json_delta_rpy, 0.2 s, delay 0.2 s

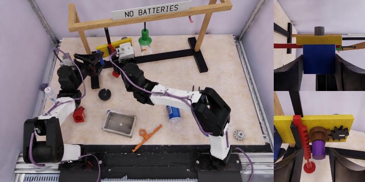R 404 117 272, 95 31 1, 31 -95 -1, 44. L 404 205 265, 90 -43 0, 0 0 100, 50. Camera -157 16 960, 49 4 -87, 1 -100 -4

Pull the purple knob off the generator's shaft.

{"right": {"position": {"x": -0.4, "y": 0.4, "z": 0.0}, "grip": 0.49}, "left": {"grip": 0.09}}
